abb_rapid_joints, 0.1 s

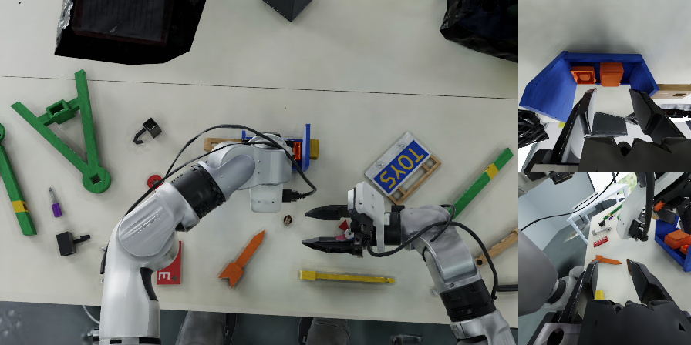R joints -34 -53 29 2 52 26 66, 245 -51 93, -5 96 -27, 92 -7 -39, 43. L joints -89 24 -77 37 41 -32 -64, 377 31 53, 41 5 -91, -8 100 2, 45. Camera 145 19 834, 24 2 -97, 10 -100 0
T_ROB_R: MoveAbsJ [-34.1,-52.9,28.6,1.6,51.6,26.3,66.3], vmax, fine, tool0;
T_ROB_R: g_MoveTo 42.6;
T_ROB_L: MoveAbsJ [-88.8,24.1,-76.9,37.1,40.5,-32.3,-63.9], vmax, fine, tool0;
T_ROB_L: g_MoveTo 44.6;

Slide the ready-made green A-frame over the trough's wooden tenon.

T_ROB_R: g_MoveTo 43.6;
T_ROB_L: MoveAbsJ [-91.9,26.8,-74.2,31.8,35.6,-32.7,-70.0], vmax, fine, tool0;
T_ROB_L: g_MoveTo 46.6;
